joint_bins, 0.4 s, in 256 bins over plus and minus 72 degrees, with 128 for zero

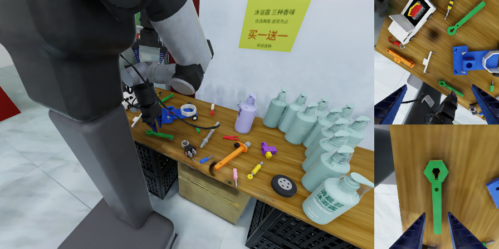R joints -42 -16 77 -89 -31 89 -101, 198 -51 52, 0 -11 -99, 100 9 -1, 37. L joints -72 30 -45 -73 66 109 5, 395 104 293, -11 10 -99, 53 -84 -14, 103. Camera -279 -440 585, 69 33 -64, 44 -90 1

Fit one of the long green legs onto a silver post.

130 131 131 142 131 117 125 82 128 128 128 128 128 128 128 255
